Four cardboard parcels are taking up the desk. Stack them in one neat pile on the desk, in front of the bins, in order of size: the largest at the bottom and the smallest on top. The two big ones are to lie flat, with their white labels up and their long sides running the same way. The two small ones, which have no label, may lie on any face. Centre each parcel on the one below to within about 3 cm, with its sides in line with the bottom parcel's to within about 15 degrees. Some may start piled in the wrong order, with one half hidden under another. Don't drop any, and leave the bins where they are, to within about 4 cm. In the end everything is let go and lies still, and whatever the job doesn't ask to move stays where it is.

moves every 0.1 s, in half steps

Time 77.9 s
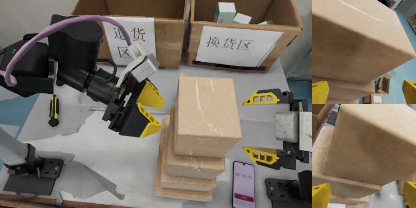C559 R538583286414543527503451587082 L498579289587538468491449415081

R489476511503506512500 L509508509
R489476511503506512500 L507510507
R489476511503506512500 L506510503
R489480509501504510500 L506510503
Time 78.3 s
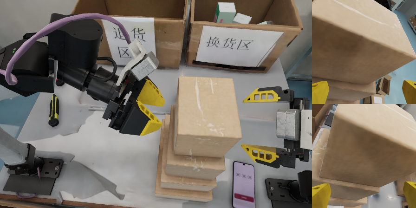C559 R537582287413540529506450587082 L498579290587537469491449415081

R493486507501504506500 L506510503
R495494505 L506510503
R497496504 L506510503
R496498502 L506510503
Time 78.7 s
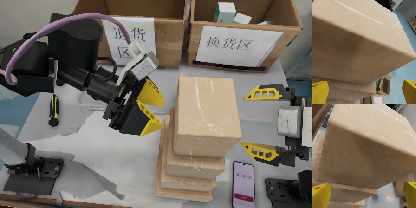C559 R537581287413538530508450586082 L498579290587537469491449415081

R496498500 L506510501
R494498501 L506510501
R494498501 L506510501
R496498500 L506510503
R496498500 L506510501
R494498501 L506510501
R494498501 L506510501
R494498501 L506510501
R510510499497498494513 L494522501499498510513
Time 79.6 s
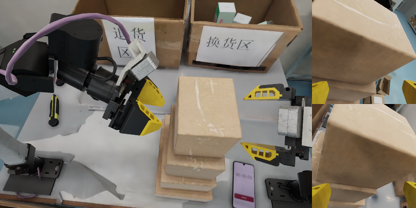C559 R537581287413538530508450586082 L498579290587537469491449415081

R524522497496496486513 L480536500500500516513
R541536493496496480507 L458540501498500520507
R557546489495496474500 L436540502497500523500
R563550486496494470500 L413522500496500519500
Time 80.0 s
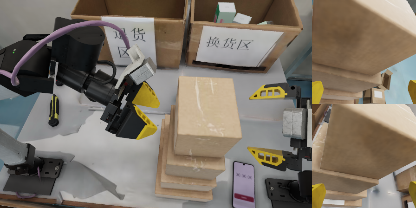C559 R541583287415543530506451587094 L495583291585543469495448415093

R563556486496494466500 L403498496495500513500
R553556486496492468500 L406486493497502508500
R546554484494492470500 L418492492495502509500
R539546487495494476500 L439508495495502511500
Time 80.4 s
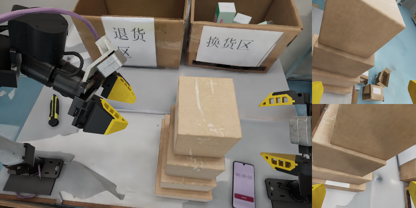C559 R549588285420553528499452588094 L482578291585543470496448415093

R531540490495494478500 L453520496495502513500
R517512494499498492500 L467488496500502500500
R508488497503502506500 L473450497504502485500
R506484497503502508500 L477450497504502483500
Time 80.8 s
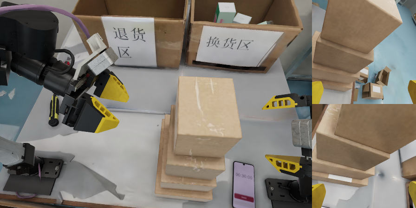C559 R551589285421555527498453588094 L479576292585542470496448415093

R504486500503502506500 L479456496502502486500
R502494502 L483474494501502492500
L489484493
L491488495
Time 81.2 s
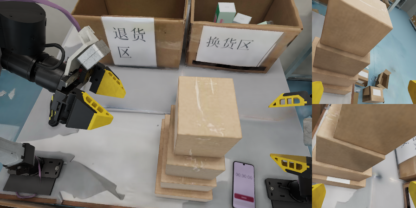C559 R552587285420552529500452588094 L477573292587540470494449414093

L491488495
L491490495
L491492495
L491492495
L491492495
L491492495
L491492495
L492492497
L494494497
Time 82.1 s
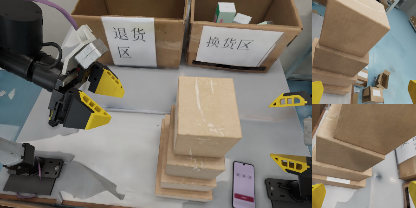C559 R552587285419552529500452588094 L477572291587539470493449414093

L496496498
hold
hold
hold
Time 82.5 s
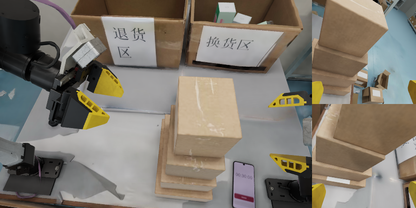C559 R552587285420552529500452588094 L476572291587538469492449414093

hold
hold
hold
hold
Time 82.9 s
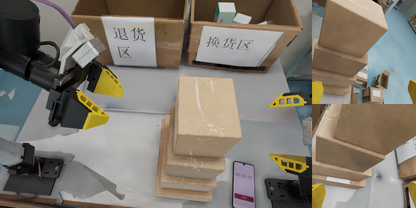C559 R552587285420552529500452588094 L476572291587538469492449414093

hold
hold
hold
hold
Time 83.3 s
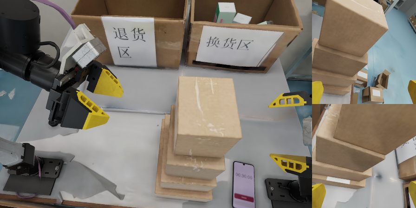C559 R552587285420552529500452588094 L476572291587538469493449414093

done
